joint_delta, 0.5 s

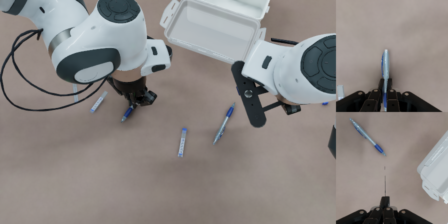R joints 33 -9 12 -151 -42 150 -29, 371 -245 159, 44 -12 -89, 86 34 38, 1. L joints -26 35 -23 -114 23 144 -34, 399 77 17, 0 1 -100, -51 -86 -1, 8. Camera 0 -3 799, 43 -1 -90, 0 -100 1

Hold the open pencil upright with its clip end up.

R500500500500500500500499 L558426438465448482562497
